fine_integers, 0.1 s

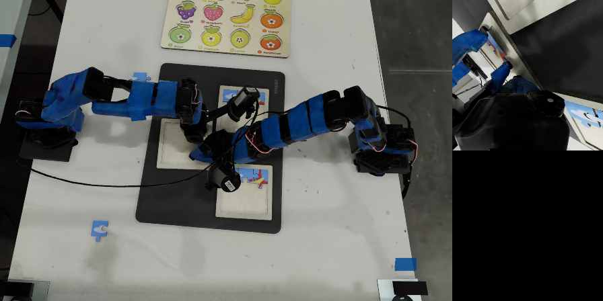R -50 27 9, -10 77 -63, -50 -59 -64, 0. L 2 34 24, 0 -8 -100, -100 -6 0, 36. Camera -266 -31 681, 33 1 -94, 7 -100 2
-5026,2713,902,-22188,5360,3888,0,235,3358,2389,22491,-21147,816,3598

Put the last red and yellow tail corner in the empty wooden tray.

-5297,2022,-88,-22188,5365,3885,200,234,3358,2389,22520,-21126,806,2984
